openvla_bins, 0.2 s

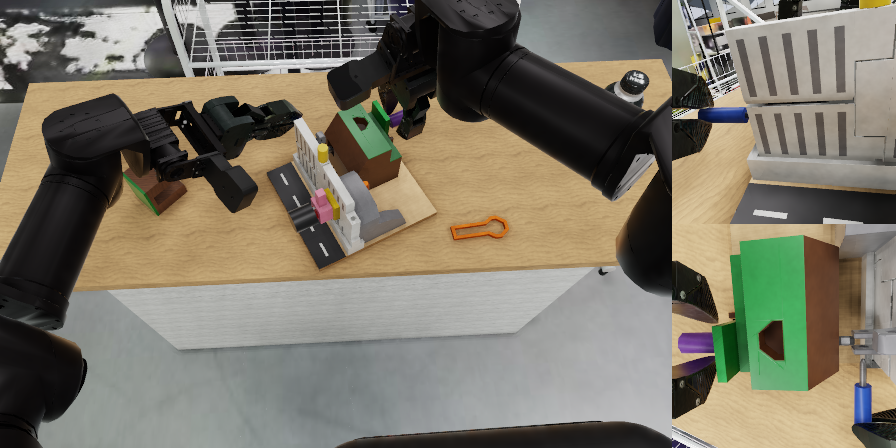R 98 -171 829, -4 25 97, -45 -87 21, 34. L -71 -176 839, 66 -29 69, -45 58 68, 11. Camera 827, 0 -45 -89

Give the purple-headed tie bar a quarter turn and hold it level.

131 125 114 143 119 131 92 128 128 128 128 128 128 0
